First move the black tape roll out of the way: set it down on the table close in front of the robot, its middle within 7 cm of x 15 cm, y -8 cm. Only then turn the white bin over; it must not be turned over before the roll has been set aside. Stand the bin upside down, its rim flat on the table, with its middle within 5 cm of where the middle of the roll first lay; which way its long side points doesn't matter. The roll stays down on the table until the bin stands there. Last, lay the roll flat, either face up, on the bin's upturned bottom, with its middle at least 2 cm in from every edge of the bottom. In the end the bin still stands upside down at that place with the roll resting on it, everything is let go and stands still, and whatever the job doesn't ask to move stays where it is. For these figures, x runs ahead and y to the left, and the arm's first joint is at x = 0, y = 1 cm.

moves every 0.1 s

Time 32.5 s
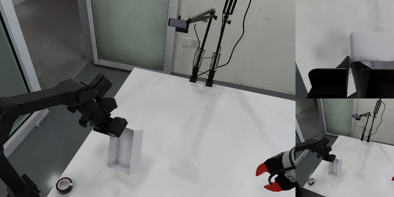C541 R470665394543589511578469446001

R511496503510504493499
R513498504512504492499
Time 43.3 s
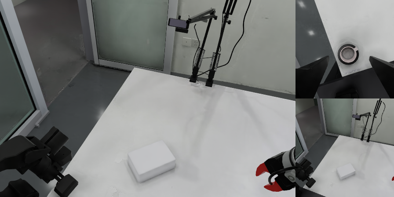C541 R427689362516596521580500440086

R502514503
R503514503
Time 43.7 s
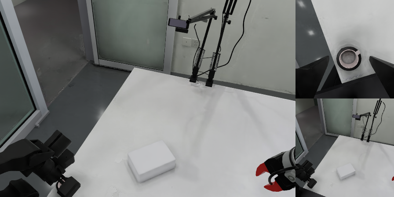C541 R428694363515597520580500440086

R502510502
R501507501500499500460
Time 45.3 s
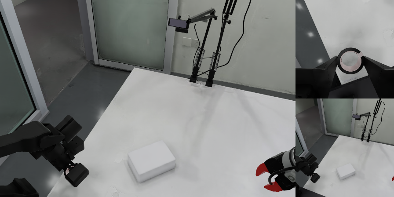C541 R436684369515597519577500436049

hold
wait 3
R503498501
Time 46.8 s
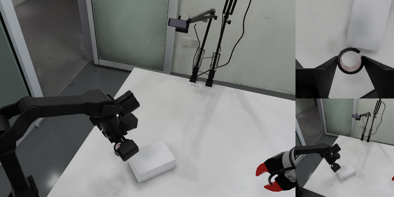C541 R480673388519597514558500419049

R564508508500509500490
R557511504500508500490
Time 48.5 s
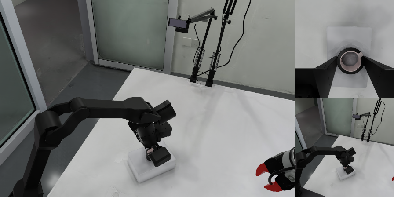C541 R505682389520597511548500412050

R499502499500500500517
R500501499500500500515
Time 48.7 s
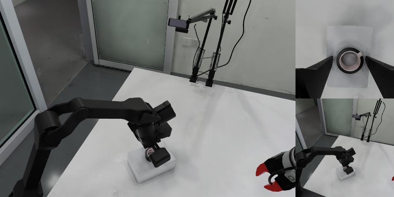C541 R505683389520597511548500412067

hold
hold
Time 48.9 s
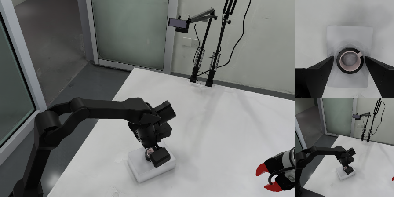C541 R505683389520597511548500412066

hold
hold
R498490498500501499520
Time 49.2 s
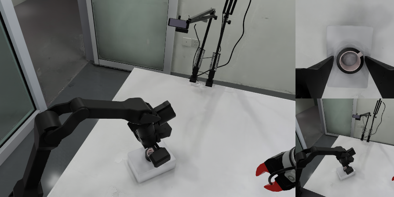C541 R505682389520597511548500412071

R495480497500501499520
R487466494500500500509
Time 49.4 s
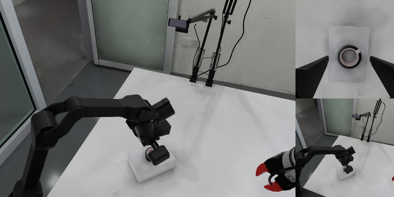C541 R504678388521597512548500412087

R482457490
R483462491
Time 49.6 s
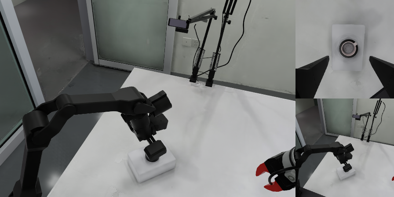C541 R500669386520597512548500412086

R487473493
R494487497
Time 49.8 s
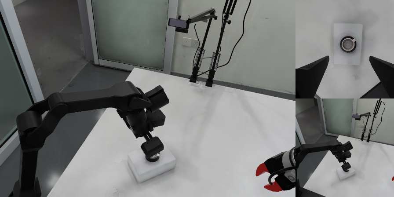C541 R498664385520597512548500412086

R498496499
hold
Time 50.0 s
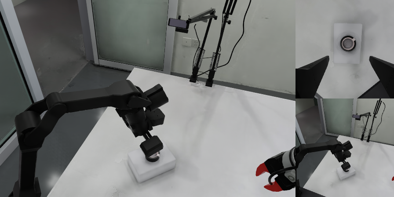C541 R498663385521597512548500412086

hold
hold
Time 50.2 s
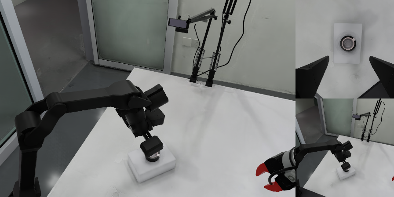C541 R498664385520597512548500412086

hold
hold
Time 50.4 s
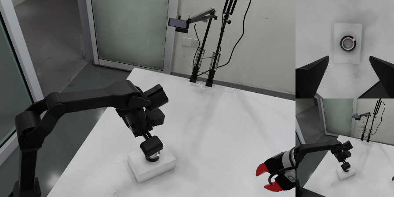C541 R498664385520597512548500412086

hold
hold
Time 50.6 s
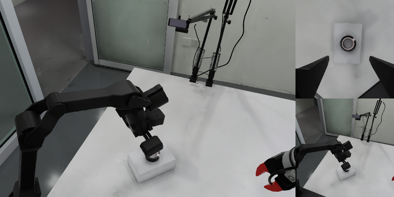C541 R498664385520597512548500412086

hold
hold
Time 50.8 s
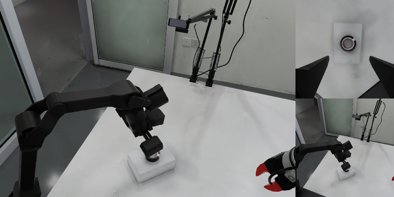C541 R498664385520597512548500412086

hold
hold
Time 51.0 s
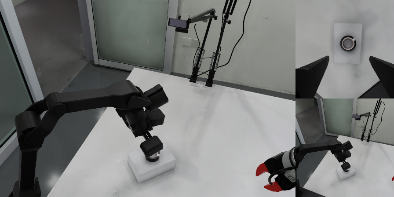C541 R498664385520597512548500412086

done
